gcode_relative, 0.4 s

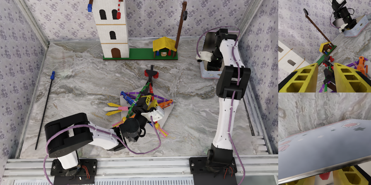R 513 -390 25, 10 -2 -100, 95 -31 10, 25. L 246 -42 175, 88 -48 2, -35 -67 -65, 26. Camera -152 2 953, 49 1 -87, -1 -100 -2

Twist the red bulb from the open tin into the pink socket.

T1 G91 G1 X-0.1 Y0.3 Z-0.4 A0.0 B0.0 C0.0 S25.0
T2 G91 G1 X0.0 Y0.0 Z0.0 A0.0 B0.0 C0.0 S24.9
